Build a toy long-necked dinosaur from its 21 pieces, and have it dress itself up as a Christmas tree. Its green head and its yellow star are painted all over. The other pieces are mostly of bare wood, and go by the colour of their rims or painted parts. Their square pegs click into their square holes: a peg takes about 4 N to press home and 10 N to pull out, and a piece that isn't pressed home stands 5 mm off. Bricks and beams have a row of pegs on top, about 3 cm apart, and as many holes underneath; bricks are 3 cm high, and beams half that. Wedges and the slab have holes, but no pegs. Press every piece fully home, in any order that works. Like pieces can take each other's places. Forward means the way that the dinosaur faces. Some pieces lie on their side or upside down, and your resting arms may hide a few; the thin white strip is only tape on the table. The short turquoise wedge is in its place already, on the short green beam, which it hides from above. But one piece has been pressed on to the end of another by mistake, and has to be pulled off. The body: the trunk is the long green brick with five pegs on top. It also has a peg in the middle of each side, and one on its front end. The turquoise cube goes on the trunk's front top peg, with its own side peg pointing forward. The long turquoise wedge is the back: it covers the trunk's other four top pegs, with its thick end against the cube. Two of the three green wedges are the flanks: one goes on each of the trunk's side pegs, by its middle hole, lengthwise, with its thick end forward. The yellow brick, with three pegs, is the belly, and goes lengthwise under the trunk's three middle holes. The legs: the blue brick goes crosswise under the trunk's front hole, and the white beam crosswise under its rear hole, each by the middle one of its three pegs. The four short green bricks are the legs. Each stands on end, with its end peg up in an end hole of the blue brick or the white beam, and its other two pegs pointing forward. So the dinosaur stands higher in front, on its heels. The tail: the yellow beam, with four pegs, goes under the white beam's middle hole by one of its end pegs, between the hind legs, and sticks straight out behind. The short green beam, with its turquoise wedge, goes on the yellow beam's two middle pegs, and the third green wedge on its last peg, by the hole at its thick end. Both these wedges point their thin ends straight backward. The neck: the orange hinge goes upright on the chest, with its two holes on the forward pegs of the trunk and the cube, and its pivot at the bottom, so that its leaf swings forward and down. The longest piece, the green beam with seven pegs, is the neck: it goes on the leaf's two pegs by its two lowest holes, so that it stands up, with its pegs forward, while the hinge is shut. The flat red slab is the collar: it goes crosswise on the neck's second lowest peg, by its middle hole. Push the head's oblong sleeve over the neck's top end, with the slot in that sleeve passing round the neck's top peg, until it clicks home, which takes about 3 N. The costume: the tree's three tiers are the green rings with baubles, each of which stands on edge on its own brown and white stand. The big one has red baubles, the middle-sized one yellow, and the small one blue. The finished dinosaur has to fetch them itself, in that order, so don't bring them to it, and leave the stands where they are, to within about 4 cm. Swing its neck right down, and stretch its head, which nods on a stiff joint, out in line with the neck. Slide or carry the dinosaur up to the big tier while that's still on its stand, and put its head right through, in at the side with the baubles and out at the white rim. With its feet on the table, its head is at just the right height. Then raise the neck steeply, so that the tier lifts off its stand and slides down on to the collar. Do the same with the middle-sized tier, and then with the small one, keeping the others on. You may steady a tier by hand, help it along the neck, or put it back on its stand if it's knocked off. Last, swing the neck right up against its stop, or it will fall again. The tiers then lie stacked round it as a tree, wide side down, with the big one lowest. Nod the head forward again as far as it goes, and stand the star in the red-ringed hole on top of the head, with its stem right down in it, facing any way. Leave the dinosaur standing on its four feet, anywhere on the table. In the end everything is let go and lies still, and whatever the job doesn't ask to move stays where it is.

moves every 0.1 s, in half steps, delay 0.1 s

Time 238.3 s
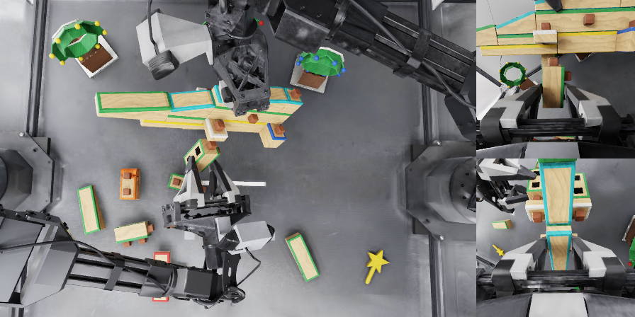C585 R499632284496594466471531590032 L487647265484512598581559506032

L501480506
L500488502
L500496500
hold
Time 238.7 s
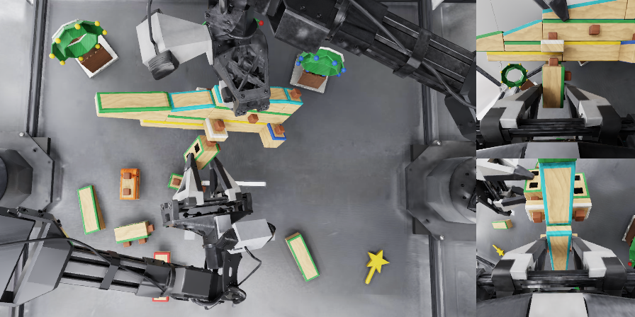C585 R499632284496594466471531590032 L487645266484513598582557506032

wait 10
R500500498 L499502506
R502500498 L500500510
L498498511
L498498511
L498500511
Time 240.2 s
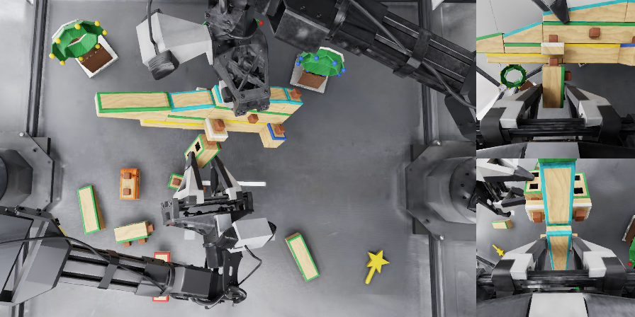C585 R499632284496594466471531590032 L487644266484513598583556506032

L498500509
L500500508
L499498506
R502502498 L499500504
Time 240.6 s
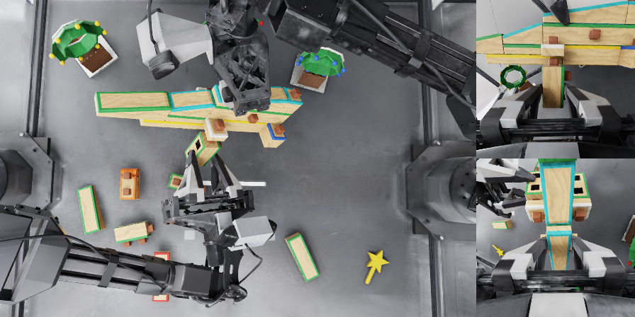C585 R499631284495594467471531591032 L487644267484513598583556506032

hold
L499502504
hold
hold
hold
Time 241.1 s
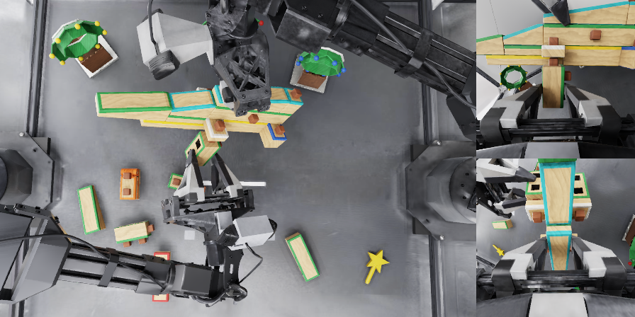C585 R499631284495594467471531590032 L487644267484513598583556506032

hold
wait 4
R500500498498498500490 L496502501
R501500496 L496502501
hold
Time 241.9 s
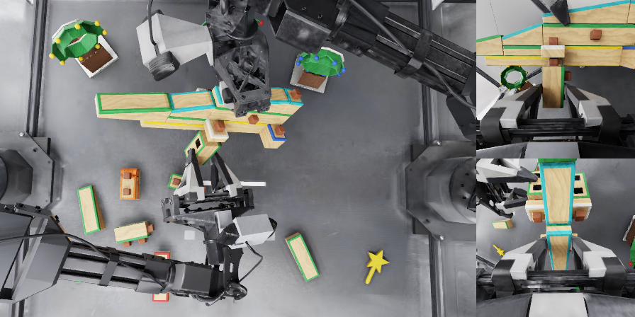C585 R499631284496594466470531590032 L487644267484512598582557506032

hold
hold
hold
hold
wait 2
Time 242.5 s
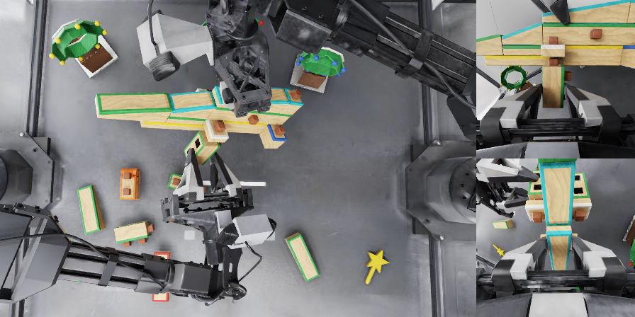C585 R499631284495594466470531590032 L487644267484513598582557506032

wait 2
R500502500 L502498500500498498490
R500502502 L504492501497498497490
R500502502 L504494501
R498502502 L504492501
R500502500 L503492503
R500502498500498498490 L503492503499498496490
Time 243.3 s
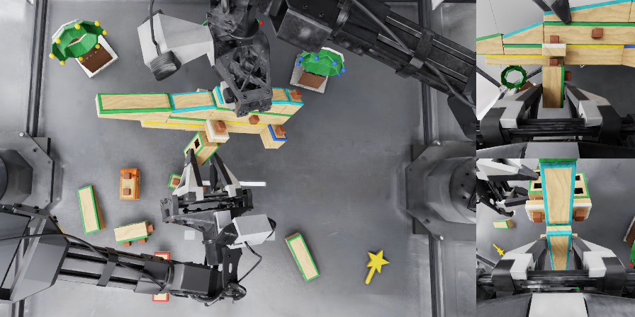C585 R499631284495594466470531590032 L487644267484513598582556506032

L505496503
R497502495498500498490 L505498503
R493502495 L505500505498500500490
R491504496500502502490 L505500505498502502490
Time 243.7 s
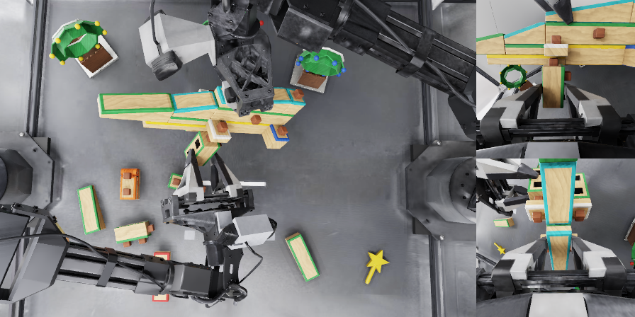C585 R500631283496594465470532590032 L487643267484514598583556506032

R490504500 L505498505
R490506500502502502490 L503498505
R495504497 L503496505502500500490
R497504495500498498490 L503498503502500498490
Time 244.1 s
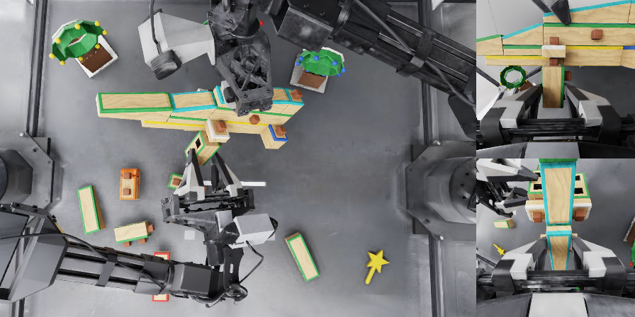C585 R499631284495594465470532590032 L487643267484515598583556505032

R497504495 L505492505
R494506491 L508488508503500497490
R494506491 L508486510
R492508490 L511484512
R489510488 L512480516
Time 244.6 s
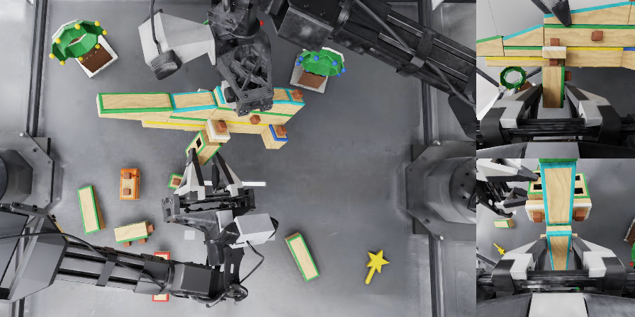C585 R500631284496594465470532590032 L488643267484515598583556505032

R489512486 L514476519505500495490
R490516484 L512478518505498495490
R490516482499496496490 L510478518505498495490
R489520476 L509478521505500495490
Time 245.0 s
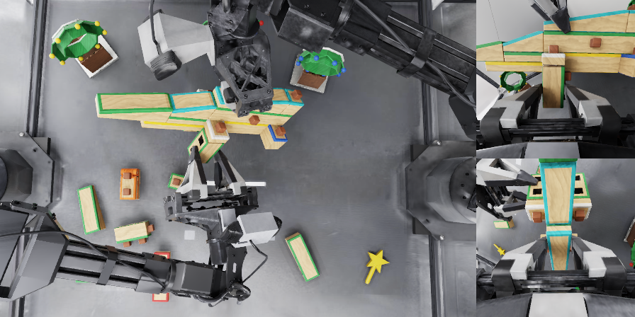C585 R499631283495594465469532590032 L489641268484514598583556506032

R486522472497496497490 L509476521507500492490
R485528468497494495490 L511472522507500492490
R484530465497494495490 L512468526508500492490
R500500500500500500490 L500500500500500500490
L500500500
R497502497 L501496504
R497504497 L501496504
R497500497 L500500502
R498500498 L500502498
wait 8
L498502500500500500514
L498502500500500500511
L498502500500500502509
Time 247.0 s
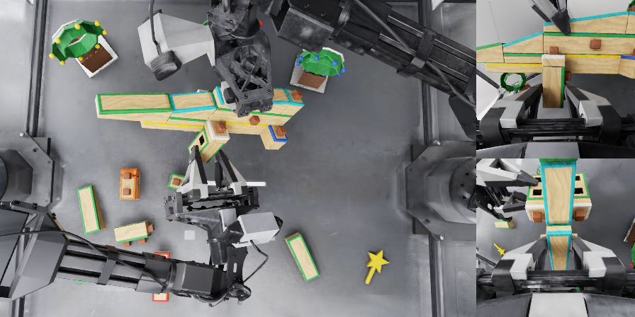C585 R499631282496594465469532589032 L489641268484514598583555506041

R499500504
R500502508
R500500510
R500500510
R502502508
R502502508 L503498477
R502502508 L508494459
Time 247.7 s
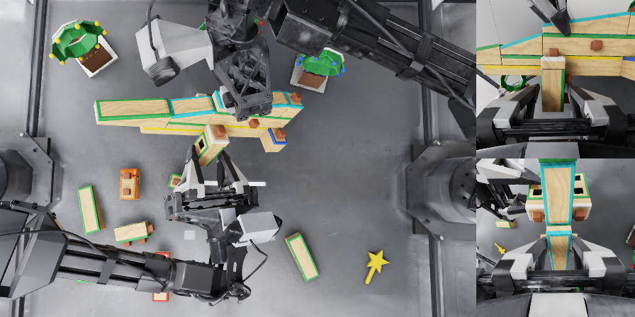C585 R499631282496594465468532589032 L489641268484513598583556506042

R501502506 L509494449
L511500457
R499502496 L510504463
R499502496 L511508467
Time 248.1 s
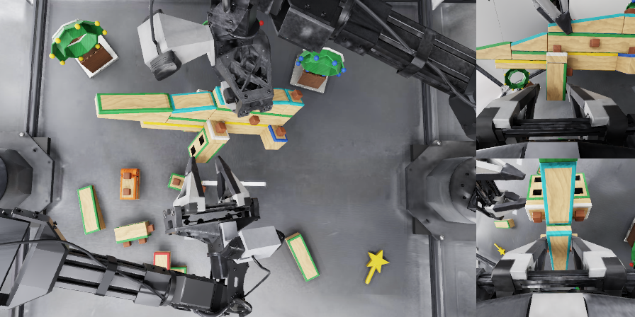C585 R499631283495594465469532590032 L489639263483514598583556506042

R499502496 L509506467
L509506467
L510506469
L508506472
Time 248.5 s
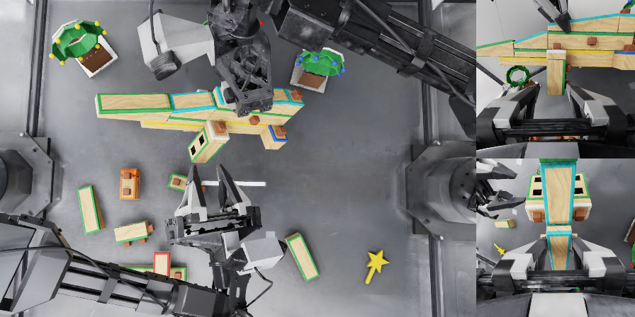C585 R499631283495594465469532590032 L490638259483514598583556506042

L508506472
L509506474
L507506478
L506508482
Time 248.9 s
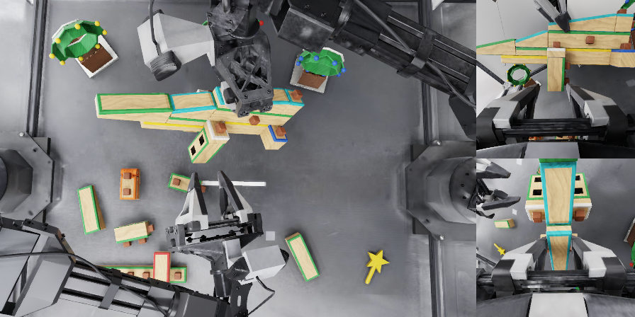C585 R499631283495594465469532590032 L490638257483514598583556506042

L505508487
L504508489
L506508489
L506508489
L504506491
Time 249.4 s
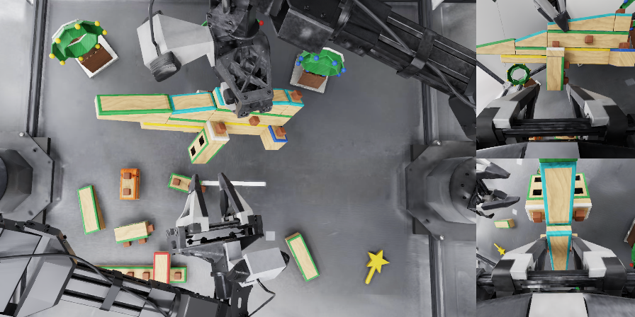C585 R499631283495594465469532590032 L491638256483514598583556506042

L503502493
L501502496
hold
hold
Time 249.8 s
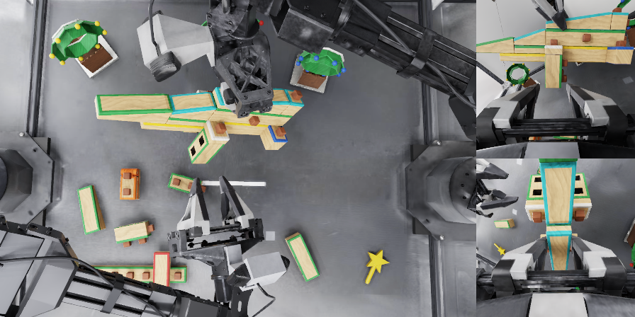C585 R499631283495594465469532590032 L491639255484514598583556506042

hold
R500500500509494496490 L481484486498512498500
R501500496516488490490 L459472470498524500500
R499498494520484487490 L447460462498528498500
R498494492522482487490 L442450457499530496500
R499494496524482487490 L439452462499530496500
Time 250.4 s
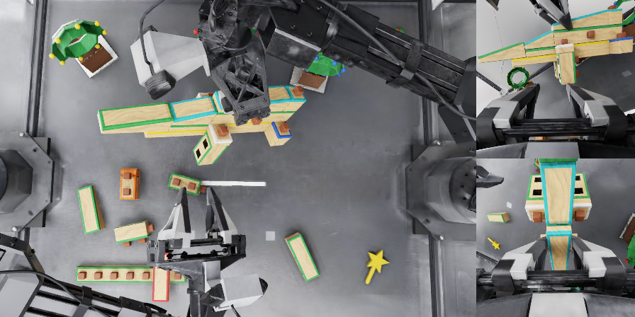C585 R500631282505597475464525590031 L484634249499514599582557493042

R500494498522482489490 L442456468500530498500
R500492500522482489490 L440456468500530498500
R500494500524482487490 L439456466500532498500
R500492500524484489490 L442460468500530498500
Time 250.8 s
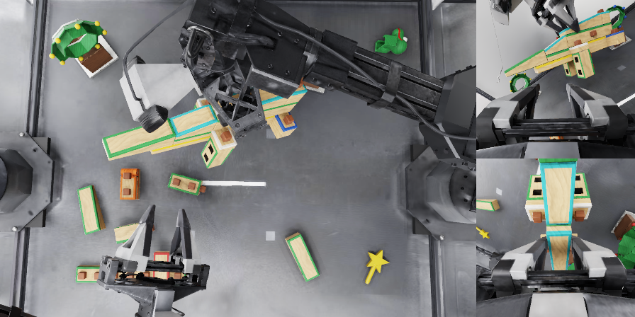C585 R500631281515598489455517588031 L474627242517514597579556478041

R500492498524482489490 L441460466500530498500
R500492500524482487490 L439460466500530498500
R500492502524484487490 L442462468500530498500
R502492500526484486490 L441462466502530500500
